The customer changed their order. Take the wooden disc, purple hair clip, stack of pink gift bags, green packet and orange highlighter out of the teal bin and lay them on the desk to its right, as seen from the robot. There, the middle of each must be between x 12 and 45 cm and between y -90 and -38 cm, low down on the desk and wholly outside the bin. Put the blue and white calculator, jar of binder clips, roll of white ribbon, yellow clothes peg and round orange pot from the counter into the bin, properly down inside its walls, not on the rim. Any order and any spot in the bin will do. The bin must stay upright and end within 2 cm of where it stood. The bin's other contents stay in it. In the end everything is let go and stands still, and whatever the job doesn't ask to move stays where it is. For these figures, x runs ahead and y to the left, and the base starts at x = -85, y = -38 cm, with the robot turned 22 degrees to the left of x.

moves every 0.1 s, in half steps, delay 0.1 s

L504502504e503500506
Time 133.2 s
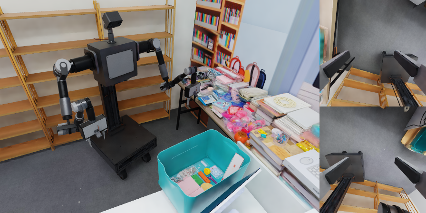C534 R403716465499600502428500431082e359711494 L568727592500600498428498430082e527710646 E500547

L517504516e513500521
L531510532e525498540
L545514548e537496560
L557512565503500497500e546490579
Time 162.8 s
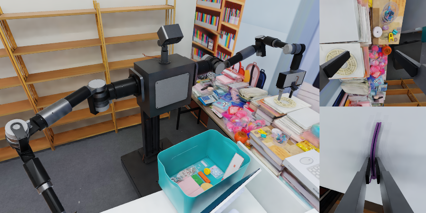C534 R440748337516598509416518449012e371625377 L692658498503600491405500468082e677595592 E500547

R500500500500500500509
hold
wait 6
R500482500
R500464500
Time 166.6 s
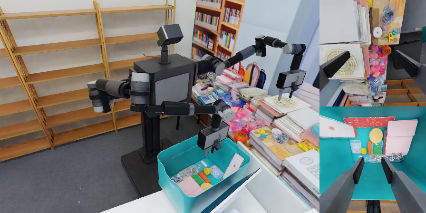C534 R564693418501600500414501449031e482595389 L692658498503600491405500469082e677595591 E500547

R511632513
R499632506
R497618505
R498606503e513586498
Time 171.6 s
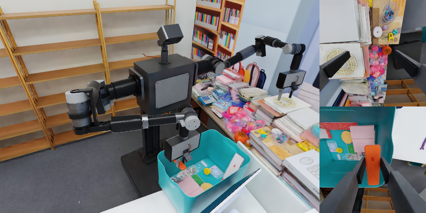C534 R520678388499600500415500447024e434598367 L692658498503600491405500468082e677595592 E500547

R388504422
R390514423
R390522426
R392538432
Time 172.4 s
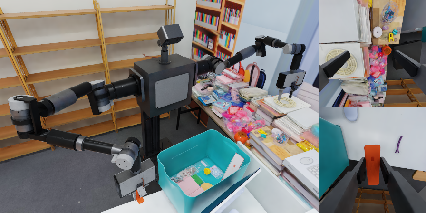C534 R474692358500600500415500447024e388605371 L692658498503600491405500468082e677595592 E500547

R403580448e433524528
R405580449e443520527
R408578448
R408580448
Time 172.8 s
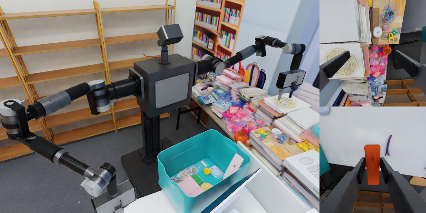C534 R455708346500600500415500447024e374611376 L692658498503600491405500468082e677595592 E500547

R405582449
R406580451
R408578451
R429574463
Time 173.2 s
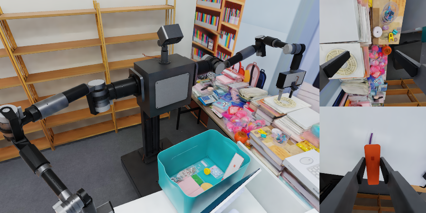C534 R435725334500600500415500447024e367617380 L692658498503600491405500468082e677595592 E500547

R448570474
R472568488
R490570501
R496554502
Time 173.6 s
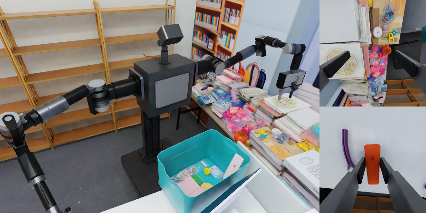C534 R425740329500600499414500448024e366622380 L692658498503600491405500468082e677595592 E500547

R499538502
R499524502
R499516502
R499508502500500500518
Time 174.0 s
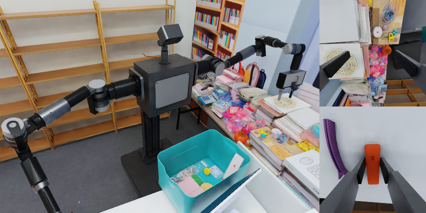C534 R425748329500600500415500448024e368625379 L692658498503600491405500468082e677595592 E500547

R499502502500500500518
R500500500500500500512
hold
hold
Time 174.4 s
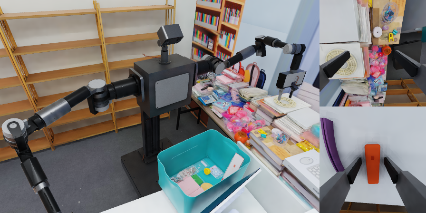C534 R425749329500600500415500448041e368625379 L692658498503600491405500468082e677595592 E500547

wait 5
R500482500
R500464500
R514438504
R525420512
R555416528498500499508
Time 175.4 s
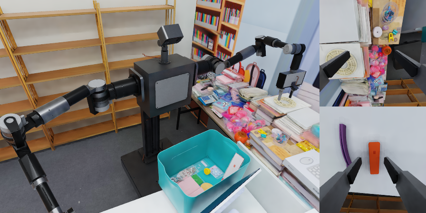C534 R427739331499600501414500448041e367622380 L692658498503600491405500468082e677595592 E500547

R583420544500500500508
R593420547498498499508
R592418549498498499507
R594418550501498498508
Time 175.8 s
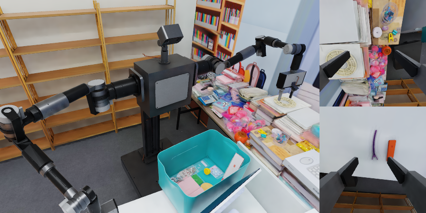C534 R442722341499600500414500449054e369616379 L692658498503600491405500469082e677595591 E500547

R594418550499498497507
R594418550498498499508
R593418552500498500507e562452476
R595420551498498499508e569450477
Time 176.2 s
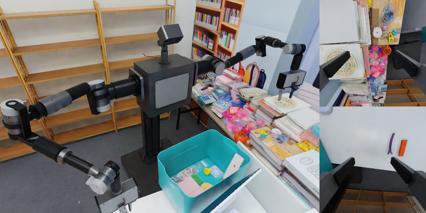C534 R462704352500600501414500449067e379609374 L692658497503600491405500469082e677595591 E500547

R596418549497498501507
R598430555500498500508
R607436555498498499507
R608452556494512499500
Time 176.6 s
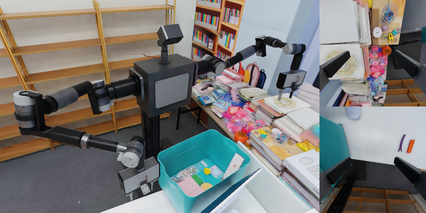C534 R483688364499600501414500449080e396600370 L692658497503600491405500469082e677595591 E500547

R614464559488524497500
R616478563488526497500
R620488565488526497500
R620494565487528499500e643460521
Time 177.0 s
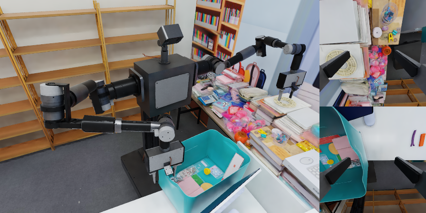C534 R507681377500600493406498466081e420592369 L692658497503600491405500469082e677595591 E500547

R620496565487528499500e648464533
R619496562487526499500
R618498564487526499500
R619504567487528499500
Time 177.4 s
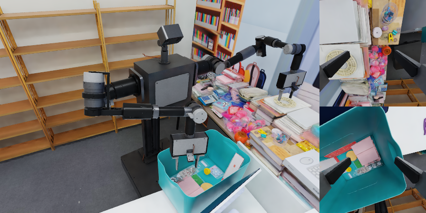C534 R532680390499599484401497490081e451587376 L692658497503600491405500469082e677595591 E500547

R621508566488530497500
R613532564486532496500
R607554562485534498500
R580588549493518500500
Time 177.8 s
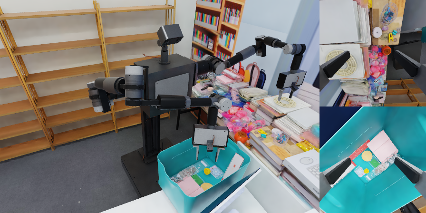C534 R557684402496596474401500516081e479590390 L692658497503600491405500469082e677595591 E500547

R556612535
R526626520
R507632509
R499622506e517596491
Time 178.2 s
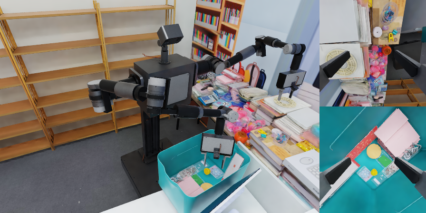C534 R568708408495596472402500520081e494605398 L692658498503600491405500468082e677595592 E500547

R496608502e510596492
R497578505
R498550503
R499524502
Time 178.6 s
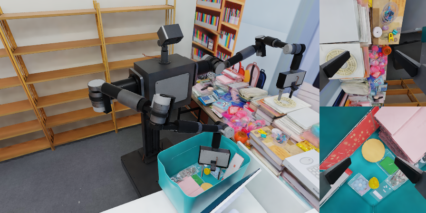C534 R567728408494596472402500520081e497620397 L692658498503600491405500468082e677595592 E500547

R499506502e498516496
Re498512496
hold
hold
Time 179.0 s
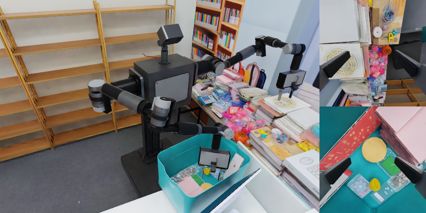C534 R568729408494596472402500520081e497623397 L692658498503600491405500468082e677595592 E500547

hold
R499516502
R497530501
R494546503
R494556503e495558497
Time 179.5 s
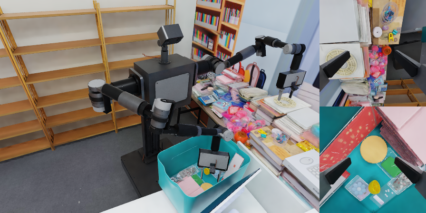C534 R567734408494596472402500520081e497626397 L692658498503600491405500468082e677595592 E500547

R493546496e491558495
R495536497
R496528491
R495520488
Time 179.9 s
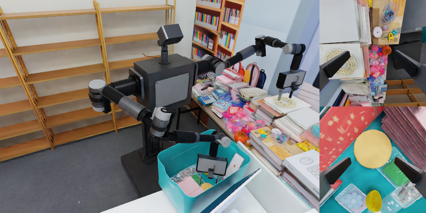C534 R566742407494596472402500520081e496635396 L692658498503600491405500468082e677595592 E500547

R496514491e490530494
R499510495e490534494
R500510500
R499508497
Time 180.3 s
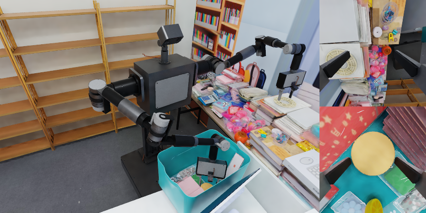C534 R566745405494596472402500520081e494640395 L692658498503600491405500468082e677595592 E500547

R499504497498500499460
R498502499498500499460e497512498
R499500502500500500460e497512498
R501502503502500501460
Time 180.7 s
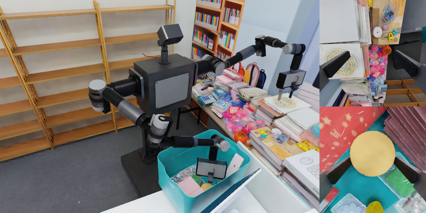C534 R566746404495596471402501520078e494641395 L692658498503600491405500468082e677595592 E500547

R500500500500500500460
hold
hold
hold
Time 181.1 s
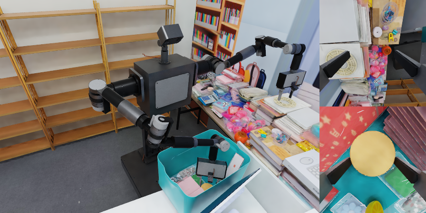C534 R566746405495596471402501520078e493641395 L692658498503600491405500468082e677595592 E500547

hold
R500484500
R500468500
R503450499
R504436500
R506410501e494466487
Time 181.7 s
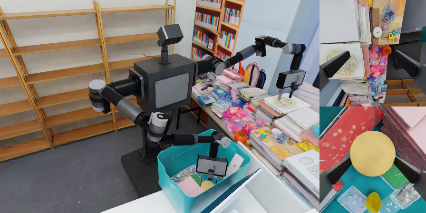C534 R566738405494596471402500520078e493637393 L692658498503600491405500468082e677595592 E500547

R506388501e491456488
R507376504
R501370498
R499368495
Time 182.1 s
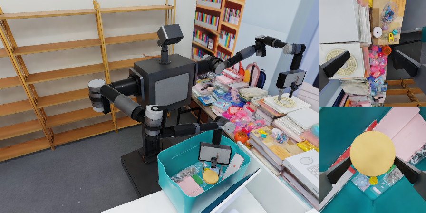C534 R566714405494596472402500521078e491626391 L692658498503600491405500468082e677595592 E500547

R494370494
R469382482
R444392469
R420420455
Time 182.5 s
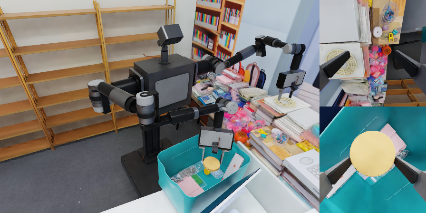C534 R561688403494596472402500520078e485611387 L692658498503600491405500468082e677595592 E500547

R399448443
R388472434
R384488437
R381498437
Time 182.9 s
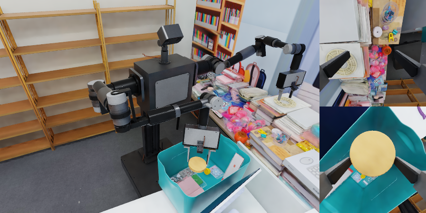C534 R539678392494596471402500520078e464603375 L692658498503600491405500468082e677595592 E500547

R384502437
R381504437e368482471
R382504436e365480481
R383506431
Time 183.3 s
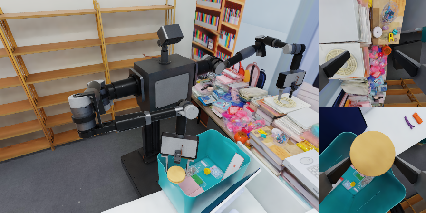C534 R514678379494596472402500520078e437601367 L692658498503600491405500468082e677595592 E500547

R385512430
R393528426
R399542422
R412556421
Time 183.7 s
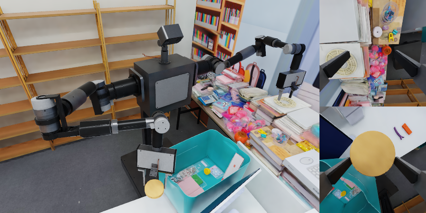C534 R491682364495596471402501520078e410603366 L692658498503600491405500468082e677595592 E500547

R423568418e419522515
R430578417e436522514
R435580418
R438582420
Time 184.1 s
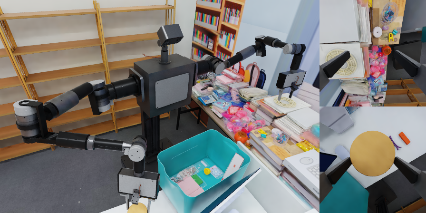C534 R476697347495596471402501519078e393608369 L692658498503600491405500468082e677595592 E500547

R441584419
R441584419
R439584418
R441582419
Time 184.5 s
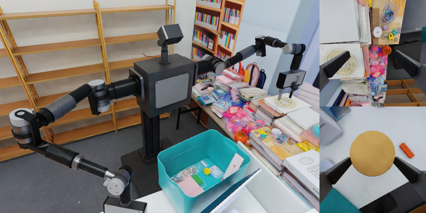C534 R464715328495596471402501519078e385616370 L692658498503600491405500468082e677595592 E500547

R443582423
R456576441
R468570460
R483568481
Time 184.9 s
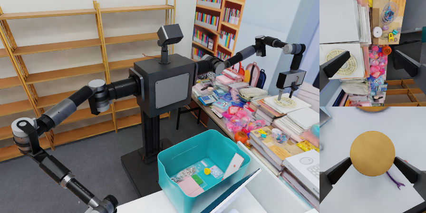C534 R453732313495596471402501520078e384624370 L692658498503600491405500468082e677595592 E500547

R495568497
R499552502
R500538504
R499524502
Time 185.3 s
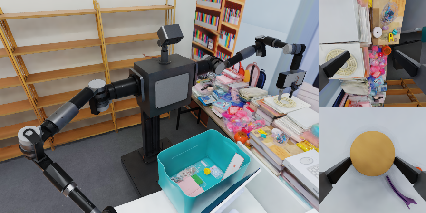C534 R452744312495596471402501520078e386629369 L692658498503600491405500468082e677595592 E500547

R499514502e509498496
R500506500500500500514e509496496
R501500498500500500505
hold
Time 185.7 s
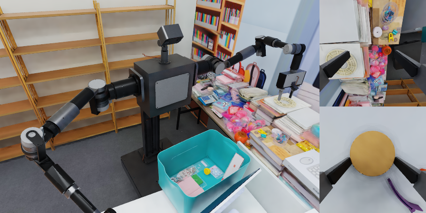C534 R451747312495596471402500520080e387629369 L692658498503600491405500468082e677595592 E500547

hold
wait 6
R500482500
R500462500
R510436511
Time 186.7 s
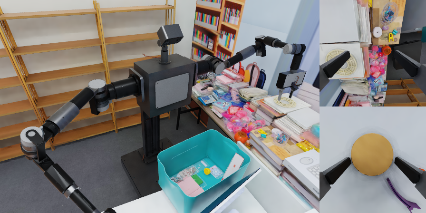C534 R451744311494596472402500521082e387628369 L692658498503600491405500468082e677595592 E500547

R517420522
R536414549
R553414573
R560414579498498499492
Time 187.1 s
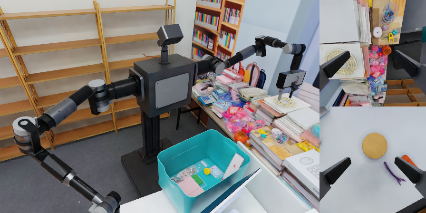C534 R456728320494596472402500521082e385621370 L692658498503600491405500468082e677595592 E500547

R560412584500498500492
R560412584500498500495
R561414582
R562414585
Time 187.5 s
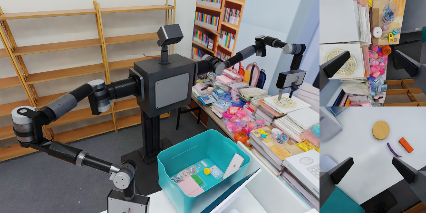C534 R469709338494596472402500521072e389612369 L692658498503600491405500469082e677595592 E500547

R560414584e550444494
R566420585498498499493e563442495
R572422584498498499493
R581436587502488501500
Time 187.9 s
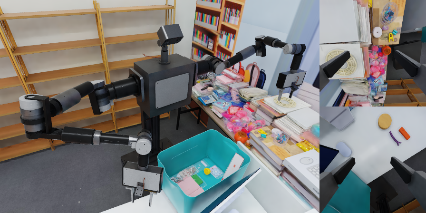C534 R482691357494596472402500522065e401602368 L692658498503600491405500469082e677595591 E500547

R590448588505478503500
R598466590510470503500
R604480588511462504500
R606488585513460505500e613486508
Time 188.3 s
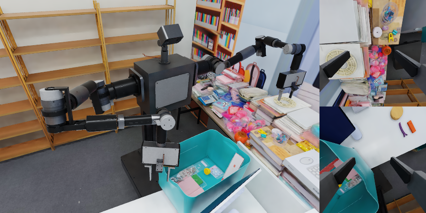C534 R501682377496597476400497503065e421596367 L692658498503600491405500469082e677595591 E500547

R606496585513462505500e615492514
R607498586510462506500
R607498586513460505500
R605504587515458506500
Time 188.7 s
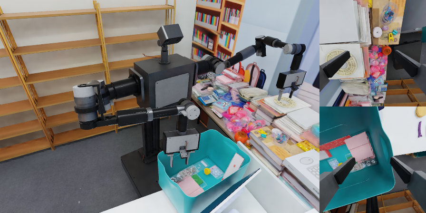C534 R524680395498599485404494473065e445596370 L692658498503600491405500469082e677595591 E500547

R606510585515460506500
R601534585515458506500
R594556581515456506500e605544545
R569590561510476503500e581552536
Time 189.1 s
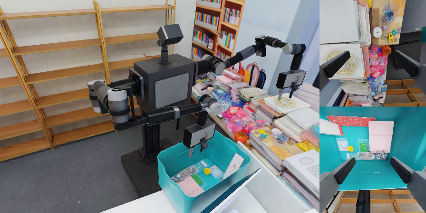C534 R546684412496600496418494443065e468603377 L692658498503600491405500469082e677595591 E500547

R547614542
R520628521
R505634507
R498622503
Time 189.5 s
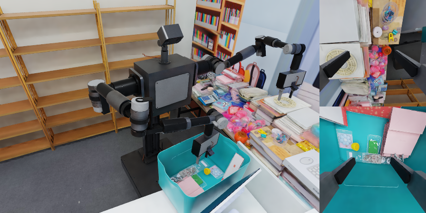C534 R555709420496600498422496438065e481616382 L692658498503600491405500468082e677595592 E500547

R496610502
R495578504
R496548502
R497524501
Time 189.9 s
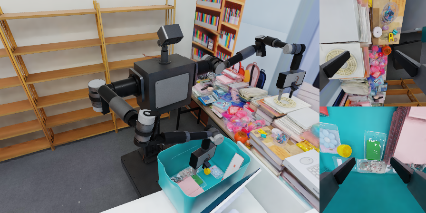C534 R555729420495600498422495438065e482628383 L692658498503600491405500468082e677595592 E500547

R499506502
hold
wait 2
R501516498498506499500
R502530497498514499500
